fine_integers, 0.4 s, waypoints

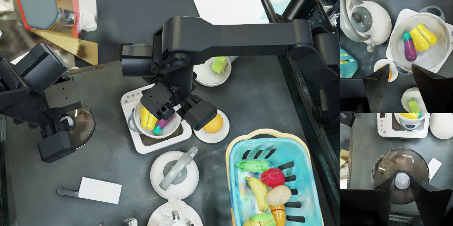R -116 -192 172, -2 21 -98, 99 13 1, 23. L -93 56 129, 18 -4 -98, -89 -43 -15, 39. Camera 119 -29 781, -30 9 -95, 27 96 1
-11629,-19211,17191,-19705,-22365,-2183,2319,-9321,5597,12922,-25823,16434,-2676,3911

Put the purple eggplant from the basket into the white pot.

-9318,-7671,15626,-18773,-22984,-2184,1675,-6798,16388,17691,-25618,16737,-2652,3889
